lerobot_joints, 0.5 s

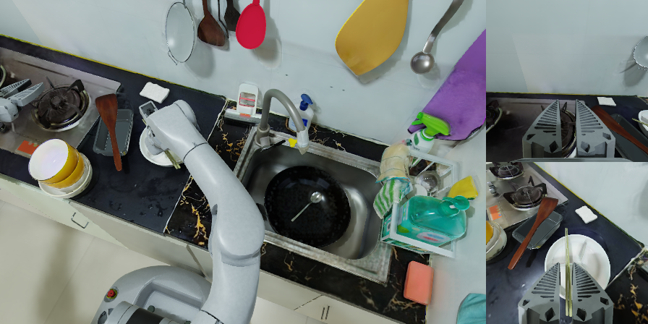R joints 30 -14 -78 -73 82 -66 -5, 610 132 256, 28 41 -87, 82 -58 -1, 29. L joints 58 39 -39 -116 -38 58 -14, 609 540 373, 93 4 -38, 4 -100 0, 39. Camera 184 -309 1157, 44 16 -88, 34 -94 -1
{"right_j1.pos": 29.8, "right_j2.pos": -14.2, "right_j3.pos": -77.6, "right_j4.pos": -72.9, "right_j5.pos": 82.4, "right_j6.pos": -66.1, "right_j7.pos": -5.2, "right_grip.pos": 24, "left_j1.pos": 57.6, "left_j2.pos": 38.5, "left_j3.pos": -38.7, "left_j4.pos": -115.9, "left_j5.pos": -38.0, "left_j6.pos": 58.0, "left_j7.pos": -14.5, "left_grip.pos": 32}

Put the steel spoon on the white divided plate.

{"right_j1.pos": 30.1, "right_j2.pos": -14.3, "right_j3.pos": -77.5, "right_j4.pos": -73.1, "right_j5.pos": 82.6, "right_j6.pos": -65.9, "right_j7.pos": -5.3, "right_grip.pos": 25, "left_j1.pos": 57.6, "left_j2.pos": 38.5, "left_j3.pos": -38.7, "left_j4.pos": -115.9, "left_j5.pos": -38.0, "left_j6.pos": 58.0, "left_j7.pos": -14.5, "left_grip.pos": 33}
